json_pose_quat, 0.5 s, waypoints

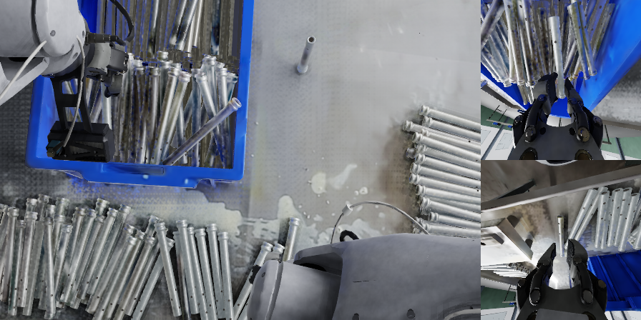R 243 -65 41, 9 2 -100, 15 99 4, 21. L 475 185 134, 8 -14 -99, -2 99 -14, 11. Camera 248 -5 968, 16 1 -99, 9 -100 0
{"right": {"position": [0.243, -0.065, 0.041], "rotation": [0.045, 0.077, 0.996, 0.015], "gripper": 0.021}, "left": {"position": [0.475, 0.185, 0.134], "rotation": [0.038, -0.015, 0.997, -0.069], "gripper": 0.011}}

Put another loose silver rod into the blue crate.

{"right": {"position": [0.243, -0.067, 0.040], "rotation": [0.056, 0.057, 0.997, -0.002], "gripper": 0.020}, "left": {"rotation": [0.038, -0.014, 0.997, -0.068], "gripper": 0.000}}
